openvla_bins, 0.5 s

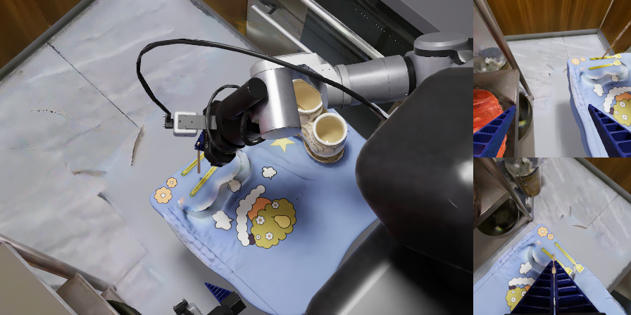R -77 -23 1171, -55 27 79, -5 -96 29, 4. L -95 277 1109, -50 -43 75, 77 -61 17, 103. Camera 1347, 0 -29 -96

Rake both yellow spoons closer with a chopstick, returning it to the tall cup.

120 144 150 128 128 128 0 128 128 128 128 128 128 255
